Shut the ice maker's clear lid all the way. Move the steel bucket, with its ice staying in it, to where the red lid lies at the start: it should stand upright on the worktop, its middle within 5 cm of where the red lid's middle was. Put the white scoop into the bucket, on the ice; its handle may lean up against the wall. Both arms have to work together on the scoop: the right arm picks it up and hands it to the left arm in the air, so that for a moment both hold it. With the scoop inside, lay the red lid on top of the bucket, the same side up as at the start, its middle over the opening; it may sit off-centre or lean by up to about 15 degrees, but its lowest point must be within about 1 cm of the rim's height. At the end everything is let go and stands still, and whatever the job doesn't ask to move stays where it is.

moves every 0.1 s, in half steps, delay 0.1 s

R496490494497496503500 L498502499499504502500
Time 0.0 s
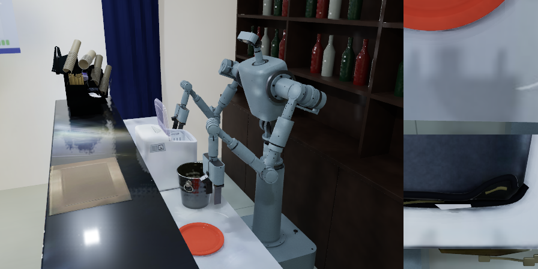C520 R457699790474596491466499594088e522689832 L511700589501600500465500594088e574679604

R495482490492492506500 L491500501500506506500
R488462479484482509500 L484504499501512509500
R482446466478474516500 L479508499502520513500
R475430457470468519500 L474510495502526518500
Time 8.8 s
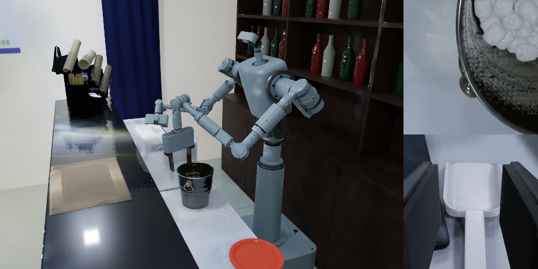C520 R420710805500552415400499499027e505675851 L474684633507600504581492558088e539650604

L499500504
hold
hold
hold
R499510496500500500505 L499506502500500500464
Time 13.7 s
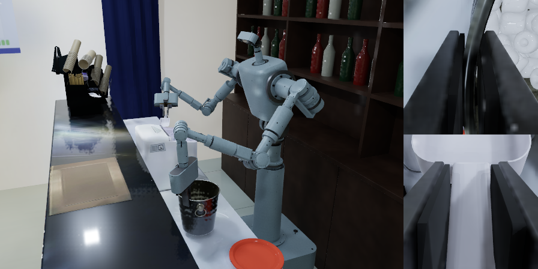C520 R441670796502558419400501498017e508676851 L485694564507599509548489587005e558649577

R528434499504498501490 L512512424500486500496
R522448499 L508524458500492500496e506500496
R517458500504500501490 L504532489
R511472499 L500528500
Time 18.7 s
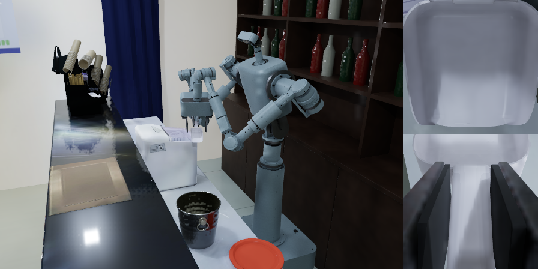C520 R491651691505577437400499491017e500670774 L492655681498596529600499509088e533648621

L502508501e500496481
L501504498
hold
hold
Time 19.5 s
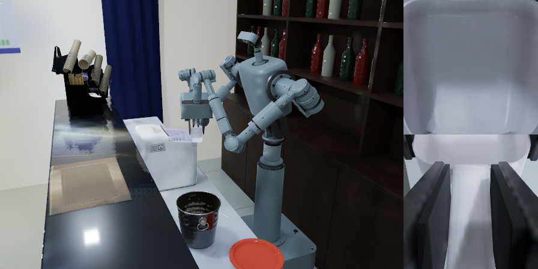C520 R491651691505577437400499491017e500670774 L493657681499596529600499509061e533649619

L500500500500500500494
L500500500500500500494
L500500500500500500504
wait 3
R499500502500500500532 L501500498
R499498502500500500532
R498496506500500500521 L501500492
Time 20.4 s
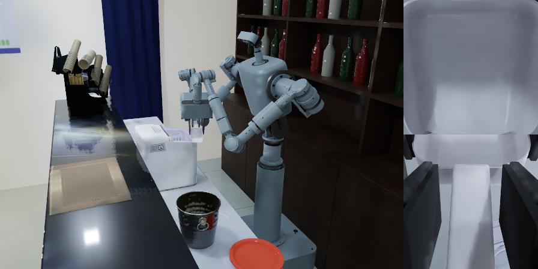C520 R491651691505577437400499491037e500670774 L493657681499596529600499509061e534649619

R498494512 L501500484
R495484528e501494492 L503500461
R493476540e495490490 L506500441e511502455
R489466551 L506504415500498500500
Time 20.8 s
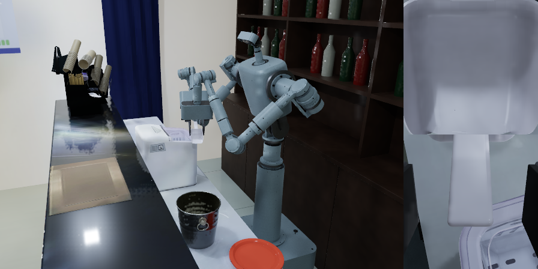C520 R490649696506578437400500491048e500669774 L493657675499596529600499509061e535649615

R487462563 L504508396498494499500
R485462562 L505516381498490499500
R486464559 L506522373498488499500
R488470547 L505524368498486499500e549524445
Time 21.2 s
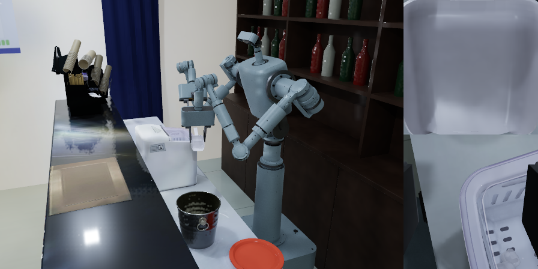C520 R488642709506578437400500491048e495666774 L494659652497596528599499514061e542651601

R490476537e488482492 L503522368498486499500e549522451
R493484525e495488490 L504522372498486499500
R497490514 L504524370498486499500
R498496506 L506522371498486499500
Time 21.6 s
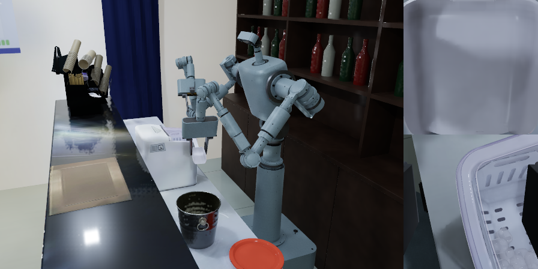C520 R486638716506578437400500491048e492663773 L495663624495596526597499523061e552654588

L508522367496486499500
L505522368498486499500
L507522369499486497500
L507524369499486497500
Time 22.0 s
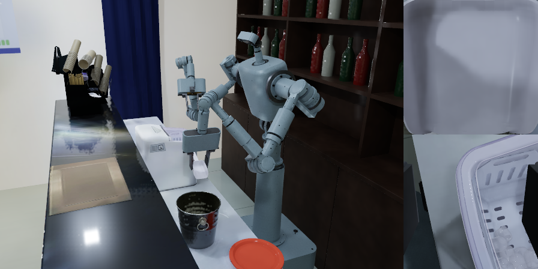C520 R486637716506578437400500491048e492663773 L496668597493597525595499532061e564653575

L506528371498486499500e538488462
L507548394496488499500e540502476
L505570417498490499500
L507586449
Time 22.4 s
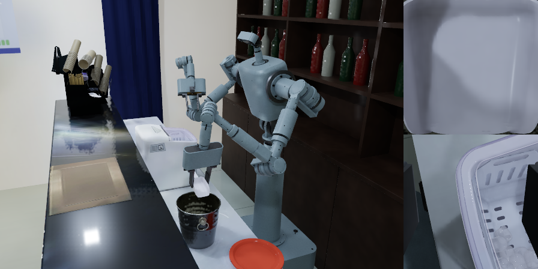C520 R486637716506578437400500491048e492663773 L496677572490597522591500541061e573652568

L505596479
L504596493
L504594499
L506578502
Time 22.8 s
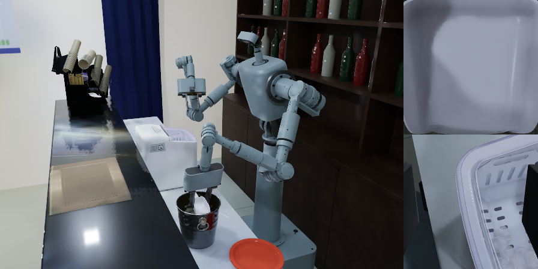C520 R486637716506578437400500491048e492663773 L497697566490597522591500542061e580658568

L504564501
L504550501
L502542501
Re505498491 L502530501
